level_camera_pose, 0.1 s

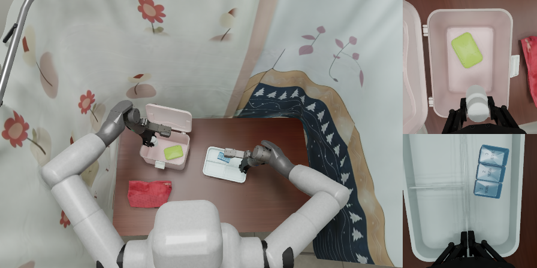R 213 1333 372, -24 97 5, 22 0 98, 2. L -212 1171 451, 24 97 -3, -15 0 -99, 33. Camera 1355, 1 92 38, 100 -1 0
R553833343476597505522500598002 L447793363524597497485500401033

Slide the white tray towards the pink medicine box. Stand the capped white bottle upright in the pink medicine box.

R553833343476597505522500598000 L447793363524597497485500401022
